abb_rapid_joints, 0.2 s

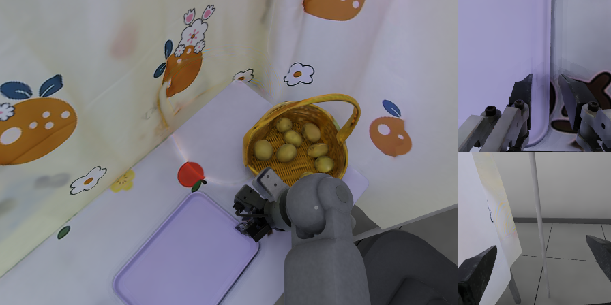R joints -97 63 72 133 39 -35 -25, 424 -335 203, 93 26 -28, 26 -96 -1, 88. L joints -15 -40 59 -103 -136 33 -78, 523 273 23, 33 23 -92, 7 -97 -22, 27. Camera 449 386 753, 28 -29 -91, -72 -69 -1
T_ROB_R: MoveAbsJ [-96.9,63.4,72.4,133.4,38.9,-34.6,-24.6], vmax, fine, tool0;
T_ROB_R: g_MoveTo 88.2;
T_ROB_L: MoveAbsJ [-15.1,-39.7,59.5,-102.5,-135.9,33.3,-78.4], vmax, fine, tool0;
T_ROB_L: g_MoveTo 26.7;

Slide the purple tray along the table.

T_ROB_L: MoveAbsJ [-15.5,-39.9,60.7,-102.2,-135.4,32.7,-77.9], vmax, fine, tool0;
T_ROB_L: g_MoveTo 26.2;
